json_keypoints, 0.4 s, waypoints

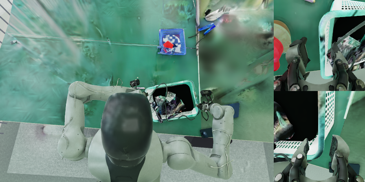R 330 -501 148, 37 22 -90, 15 -97 -18, 47. L 375 -78 163, 33 -26 -91, 23 -91 35, 48. Camera 41 -39 1330, 30 1 -95, 6 -100 1
{"right": {"points": [285.5, -527.7, 256.1, 324.5, -468.6, 153.6, 334.5, -533.7, 141.7]}, "left": {"points": [335.1, -46.7, 271.7, 382.6, -108.8, 174.6, 366.9, -47.2, 151.1]}}

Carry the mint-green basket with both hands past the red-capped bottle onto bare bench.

{"right": {"points": [307.3, -520.1, 209.2, 344.9, -460.7, 106.4, 355.4, -525.7, 94.4]}, "left": {"points": [358.7, -68.8, 210.2, 407.4, -129.0, 112.6, 391.1, -68.4, 89.9]}}
